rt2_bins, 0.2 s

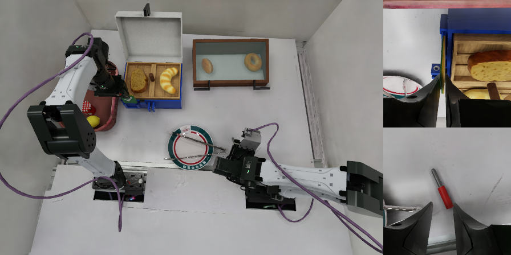R 143 -171 65, 75 -14 -64, -19 -98 -1, 30. L 327 301 138, 1 0 -100, 100 5 1, 4. Camera -26 25 839, 31 0 -95, 5 -100 2

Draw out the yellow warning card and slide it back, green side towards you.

0 128 128 128 128 128 128 168 128 128 125 128 128 128 255
